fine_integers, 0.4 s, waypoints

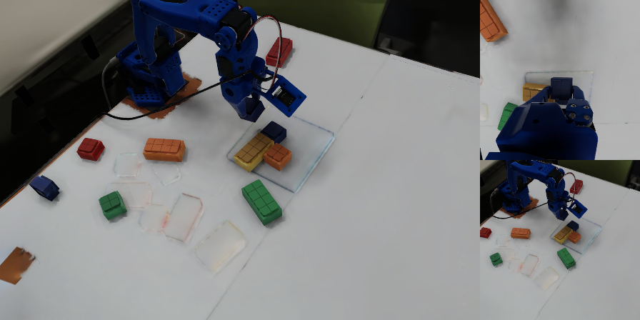R 202 15 66, -4 1 -100, -5 100 2, 30. Camera 515 -321 536, -44 41 -80, 78 62 -11
20210,1549,6610,753,-31037,-224,3016

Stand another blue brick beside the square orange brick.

20071,-483,6121,-574,-30323,-287,0
